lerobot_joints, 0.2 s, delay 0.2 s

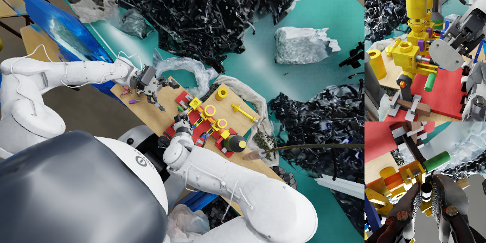R joints -147 85 130 -130 -76 -7 50, 316 26 185, 51 42 -75, -2 88 48, 12. L joints 76 -35 -46 -98 64 -37 39, 326 103 235, 25 -96 11, -97 -25 2, 99. Camera 241 -31 985, 6 6 -100, 69 -73 0
{"right_j1.pos": -146.8, "right_j2.pos": 84.6, "right_j3.pos": 129.5, "right_j4.pos": -130.4, "right_j5.pos": -76.0, "right_j6.pos": -7.4, "right_j7.pos": 49.7, "right_grip.pos": 10, "left_j1.pos": 76.3, "left_j2.pos": -34.5, "left_j3.pos": -46.2, "left_j4.pos": -98.4, "left_j5.pos": 64.3, "left_j6.pos": -37.2, "left_j7.pos": 39.1, "left_grip.pos": 82}

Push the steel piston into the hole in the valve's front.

{"right_j1.pos": -146.2, "right_j2.pos": 83.5, "right_j3.pos": 129.1, "right_j4.pos": -129.7, "right_j5.pos": -76.9, "right_j6.pos": -7.4, "right_j7.pos": 46.8, "right_grip.pos": 0, "left_j1.pos": 76.3, "left_j2.pos": -34.5, "left_j3.pos": -46.2, "left_j4.pos": -98.4, "left_j5.pos": 64.3, "left_j6.pos": -37.2, "left_j7.pos": 39.1, "left_grip.pos": 83}
